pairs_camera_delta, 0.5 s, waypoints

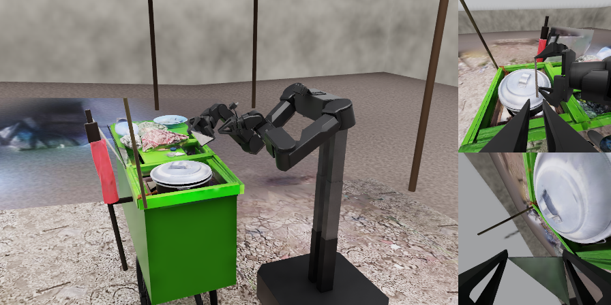R -149 -67 1817, -36 62 -69, 53 75 40, 92. L -37 -98 1820, -93 36 -8, -20 -32 93, 20. Camera 702, 0 -94 -34

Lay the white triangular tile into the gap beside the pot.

R: position x=-3 y=-17 z=-3 rotation rx=-0.7 ry=+0.1 rz=+2.3 grip=-7 | L: position x=-1 y=+1 z=+4 rotation rx=+0.5 ry=+0.1 rz=-0.3 grip=-1
